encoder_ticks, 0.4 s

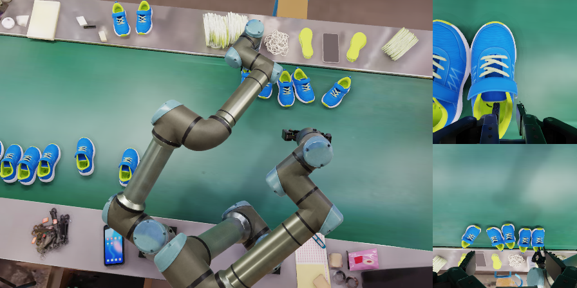R joints 45 -128 109 -96 -71 -41, 371 -270 437, 50 -2 -86, -1 100 -3, 88. L joints 62 -31 40 -99 -87 -30, 810 -58 45, 0 6 -100, -4 100 6, 24. Camera -132 -39 1714, 32 4 -95, 12 -99 0
2560,593,3292,961,1244,1583,88,2749,1697,2508,927,1053,1709,24

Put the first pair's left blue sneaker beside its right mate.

2560,593,3292,961,1244,1583,88,2750,1706,2525,901,1052,1710,22
